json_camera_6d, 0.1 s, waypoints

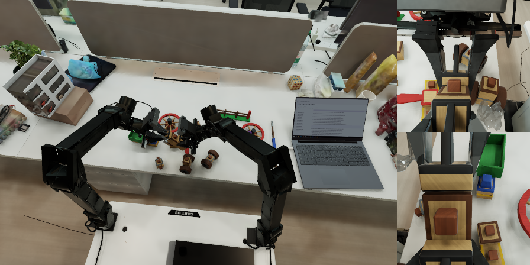R -80 37 877, -84 29 46, 3 -81 58, 31. L -136 10 843, 88 30 38, -3 81 -58, 31. Camera 888, 2 -52 -85
{"right": {"position": [-0.080, 0.037, 0.877], "rotation": [-0.547, -0.501, -0.671, 0.034, -0.814, 0.580], "gripper": 0.031}, "left": {"position": [-0.136, 0.010, 0.843], "rotation": [0.481, -0.499, -0.721, -0.028, 0.813, -0.581], "gripper": 0.031}}

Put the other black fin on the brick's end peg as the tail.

{"right": {"position": [-0.085, 0.033, 0.871], "rotation": [-0.521, -0.494, -0.696, 0.012, -0.819, 0.573], "gripper": 0.000}, "left": {"position": [-0.136, 0.016, 0.847], "rotation": [0.495, -0.504, -0.707, -0.027, 0.805, -0.593], "gripper": 0.000}}
